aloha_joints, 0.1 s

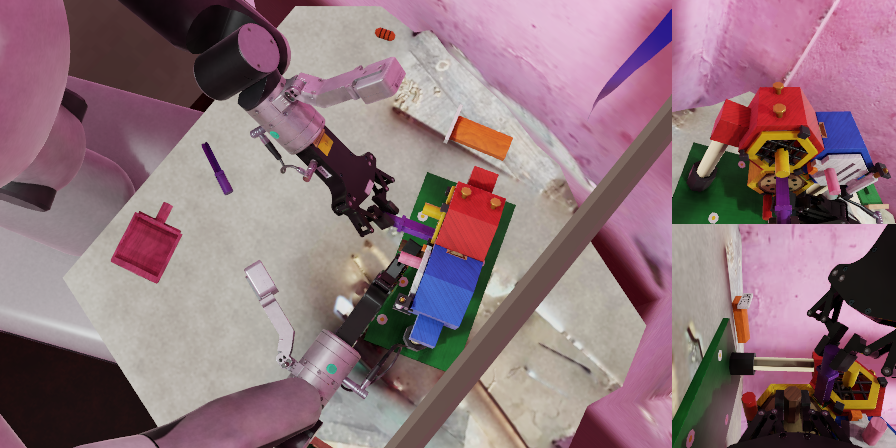R joints 57 33 -101 -60 -38 -25 -47, 489 4 93, 33 94 1, -1 -1 100, 15. L joints 4 7 25 -118 -53 36 37, 447 34 131, 80 -35 -49, -7 -86 50, 12. Camera 459 -202 1343, -5 17 -98, 96 29 0
[0.061, 0.128, 0.439, -2.062, -0.924, 0.632, 0.639, 0.18, 0.989, 0.577, -1.769, -1.042, -0.658, -0.431, -0.812, 0.21]

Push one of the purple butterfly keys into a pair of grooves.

[0.030, 0.154, 0.454, -2.048, -0.966, 0.610, 0.660, 0.00, 0.989, 0.577, -1.769, -1.042, -0.658, -0.431, -0.812, 0.00]
